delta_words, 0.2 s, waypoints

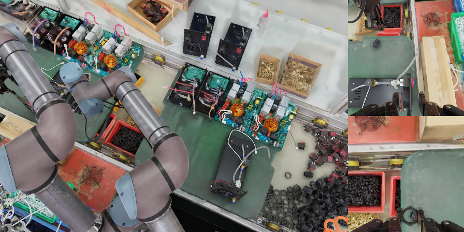R -355 1273 574, 1 100 0, -89 0 46, 26. L -624 1119 592, 25 96 -9, -47 4 -88, 33. Camera 1487, 0 92 39, 100 0 0

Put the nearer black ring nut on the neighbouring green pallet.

R left 37 down 69 near 7 ccw 1 close 26 L right 0 tipaway 0 open 1
